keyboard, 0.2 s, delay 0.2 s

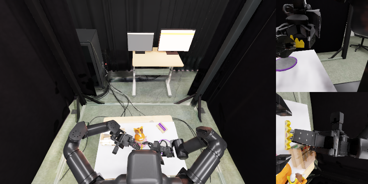R 48 996 314, -91 34 22, 23 0 97, 81. L 27 990 320, 85 34 -40, -34 94 9, 4. Camera 1211, 2 73 68, 100 -2 0

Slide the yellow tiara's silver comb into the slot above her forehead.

R> s1 x18 L> x4
